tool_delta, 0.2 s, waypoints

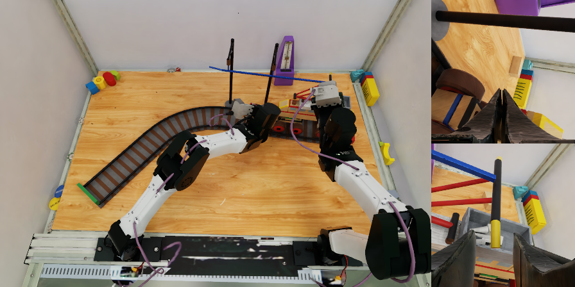R 334 706 574, 17 2 99, 89 -43 -14, 31. L 188 859 664, 18 34 92, 23 -93 29, 0. Camera 953, -2 86 51, 100 2 0

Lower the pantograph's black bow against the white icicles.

R504502500498502500499 L501499501501501500500
